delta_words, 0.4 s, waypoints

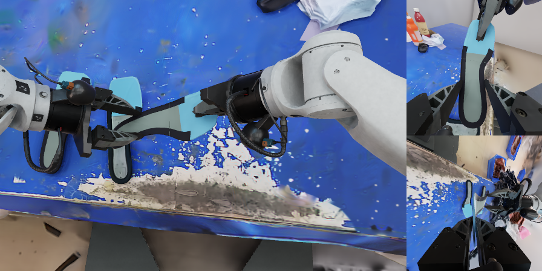R -10 682 265, -69 72 10, -72 -68 -14, 5. L -120 727 260, 83 55 4, 16 -18 -97, 49. Camera 927, 0 95 31, 100 0 0

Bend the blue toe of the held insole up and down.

R left 6 up 1 near 3 ccw 1 tipright 6 open 65 L left 1 up 2 near 2 tipleft 7 close 43
